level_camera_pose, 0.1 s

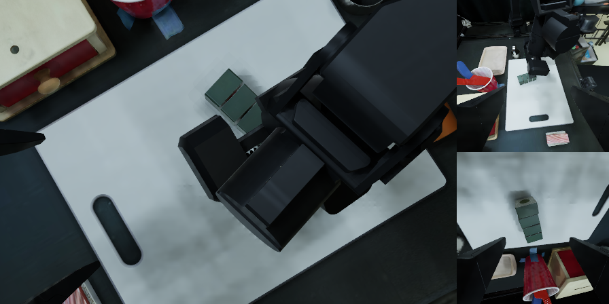R 30 599 87, -30 95 13, -82 -18 -55, 86. L -112 417 0, 69 65 31, 42 -1 -91, 86. Camera 702, 0 100 8, 100 0 0
R508650272470595513418482445086 L472604250569565531542499409086

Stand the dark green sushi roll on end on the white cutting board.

R508655272472594520426493433086
